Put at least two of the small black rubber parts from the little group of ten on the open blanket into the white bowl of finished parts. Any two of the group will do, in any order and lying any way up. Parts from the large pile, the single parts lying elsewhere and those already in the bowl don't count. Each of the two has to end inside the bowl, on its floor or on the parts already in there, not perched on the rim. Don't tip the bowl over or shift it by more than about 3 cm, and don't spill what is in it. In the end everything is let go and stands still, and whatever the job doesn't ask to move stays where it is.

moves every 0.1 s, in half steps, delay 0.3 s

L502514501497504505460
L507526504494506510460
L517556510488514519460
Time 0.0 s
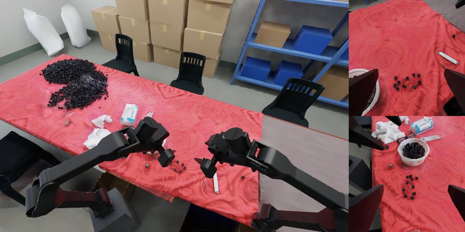C549 R529637325438563546560499580087 L496641336562567541555500417087

L522576515484518528481
L529604518480526539500
L533614519477528544500
L534622521480530548500
L532620521482530547500
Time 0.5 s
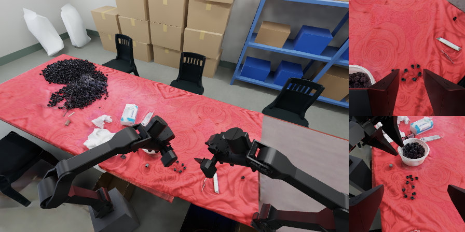C549 R529637325438563546560499580086 L499654338554580528546500411031

L529618520484528547500
L525614519489528548500
L515596513493524541500
L511578510495518532500
L506554507497512521500
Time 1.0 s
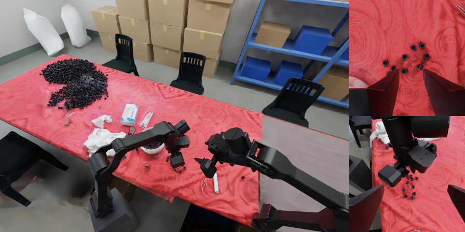C549 R529637325438563546560499580086 L507686343517599502520498402031

L503534505499508515500
L500514502499504506500
hold
hold
hold
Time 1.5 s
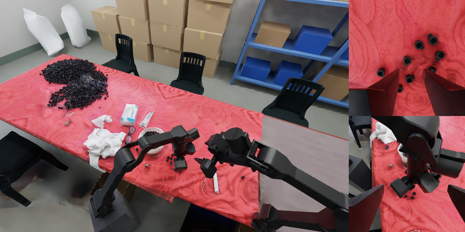C549 R529637325438563546560499580086 L508699344499600498510498400031

hold
L503512503
L504524507
L501534506
L501536504
L500532502
L500526500
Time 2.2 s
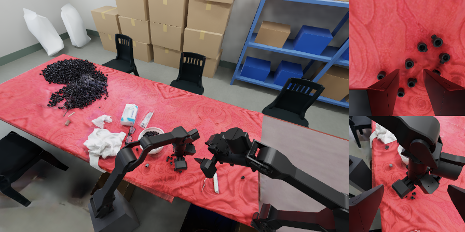C549 R529638325438563546560499580086 L509703345499600498510498400031

L500518500
L500514498
L500508500500500500476
L498504500500500500476
L498502500500500500490
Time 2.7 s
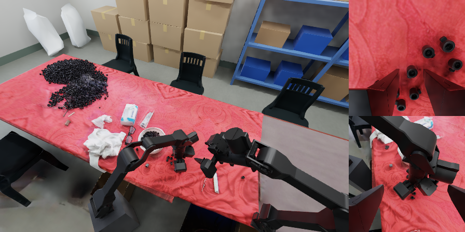C549 R529638325438563546560499580086 L509708345499600498510498400031

hold
hold
hold
L500482500
L498464500
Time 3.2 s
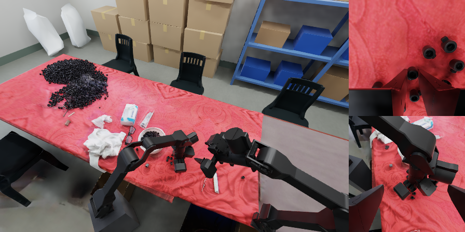C549 R529638325438563546560499580086 L509709345499600498510498400011

L488422511500508498490
L474394520500512498490
L448390543501520498490
L421406556502526500490
L400440573500532500490
L391466579500534502490
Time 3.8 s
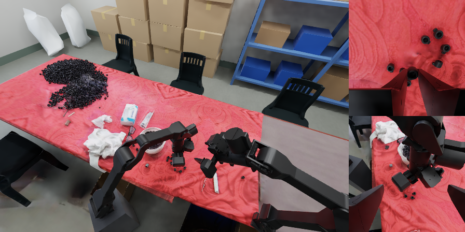C549 R529638325438563546560499580086 L505693348500600498504498400011

L388500582500530500490
L389520579502528500490
L408542565500520500490
L428552552500514500490
L458548530500506500490
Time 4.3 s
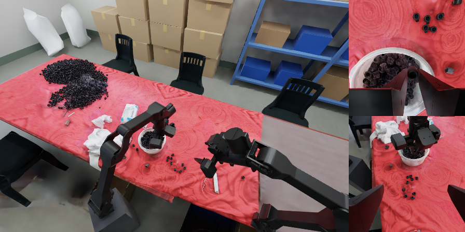C549 R529638325438563546560499580086 L480683367500600497478497403011

L481540515
L497518505
L499506502
hold
hold
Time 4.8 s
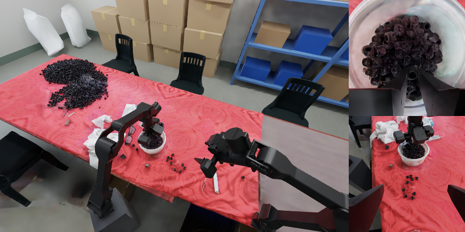C549 R529638325438563546560499580086 L467693376501600497470498405011

hold
L500498500500500500520
L500498500500500500520
L503486497500502500518
L508474492
L531456472502512500500
L548446452500520500500
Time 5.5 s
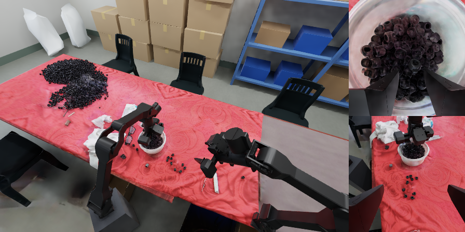C549 R529638325438563546560499580086 L467693376501600497470498405032

L570454430500538500500
L580466420500550500500
L587490414500560502500
L588506412502564501500
L578536420502558500500
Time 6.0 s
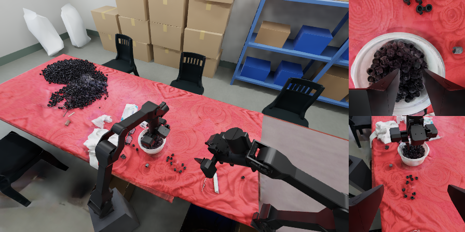C549 R529638325438563546560499580086 L478683365501600497452498412031

L570558430500550500500
L545572455500534502500
L527572473500522502500
L508556490500510500500
L503536497
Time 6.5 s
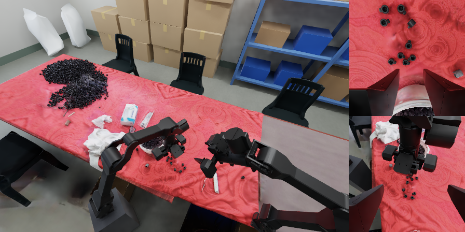C549 R529638325438563546560499580086 L497689346500600498417499444031

L500516500
L500506500
hold
hold
L500512498
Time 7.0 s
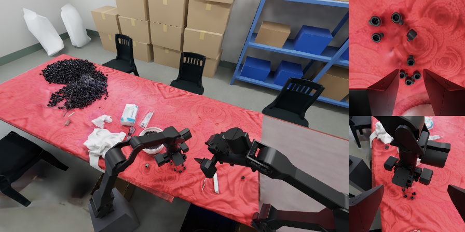C549 R529638325438563546560499580086 L499699343500600498413499450031

L501524498
L500534498
L500536500
L500530498
L500526498
L500518500
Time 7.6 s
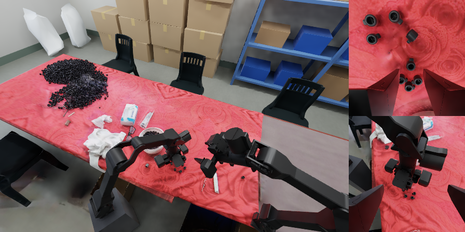C549 R529638325438563546560499580086 L499705343500600498413499450031

L500514498
L500506500500500502476
L500502498500500502476
L500500500500500500489
hold
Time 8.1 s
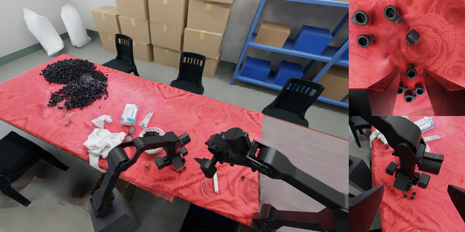C549 R529638325438563546560499580086 L499709343500600498413499450024

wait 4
L498484500
L498468500
L494430512500492500490
L486402518500486500490
L467392543500476500490
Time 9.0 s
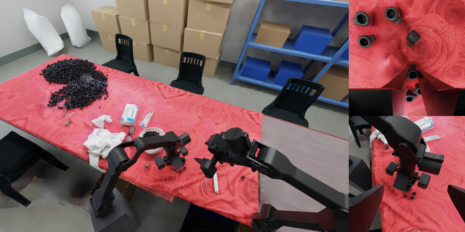C549 R529638325438563546560499580086 L499707343500600498413499450011

L452400560500470500490
L434432585500464500490
L424458596500464498490
L416498600500466500490
L420520599500470500490
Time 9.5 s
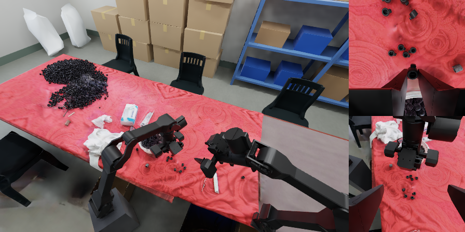C549 R529638325438563546560499580086 L492685353500600498423498436011

L438542578500480500490
L452550560500488498490
L475546535
L488536517
L499518504
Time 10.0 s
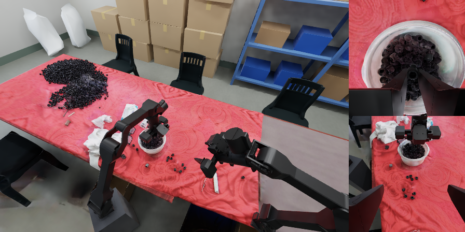C549 R529638325438563546560499580086 L474688375500600498442498419011

L500506500
hold
hold
hold
hold
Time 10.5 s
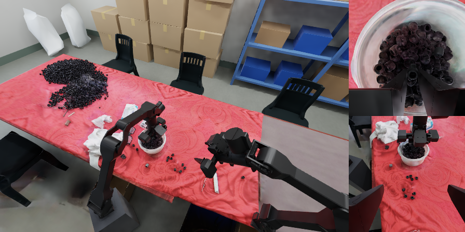C549 R529638325438563546560499580086 L472694378501600497443498418011

L500500500500500500520
L500498500500500500520
L498480500504498499518
L500460498505500497500
L490432484511500493500
L483416471515500492500
L483434473511498495500
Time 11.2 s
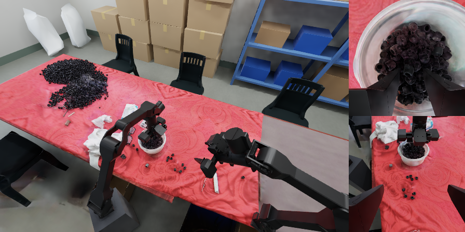C549 R529638325438563546560499580086 L472691378501600499443500418031

L490456482507500496500
L494482491
L497494497
L498502500
hold
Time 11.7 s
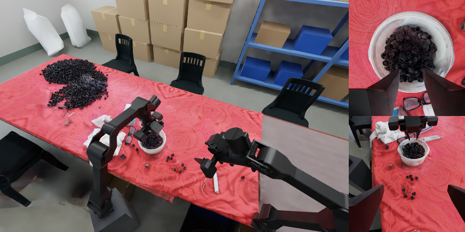C549 R529638325438563546560499580086 L469676374506600507443510418031

hold
hold
hold
hold
hold
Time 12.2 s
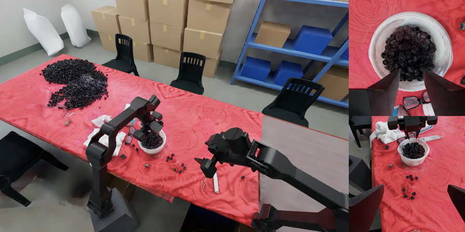C549 R529638325438563546560499580086 L469676374506600508443510418031

hold
hold
hold
hold
hold
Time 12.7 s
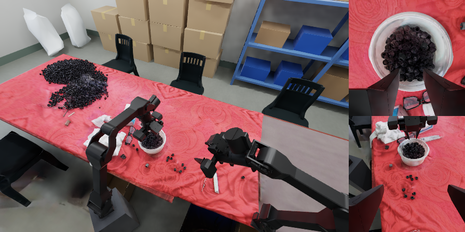C549 R529638325438563546560499580086 L469676374506600507443510418031

hold
hold
hold
hold
hold
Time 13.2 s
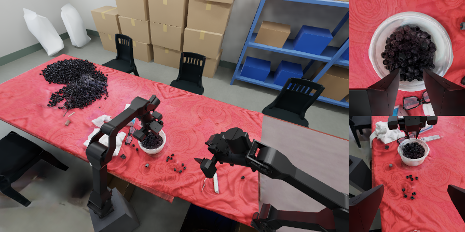C549 R529638325438563546560499580086 L469676374506600508443510418031

done
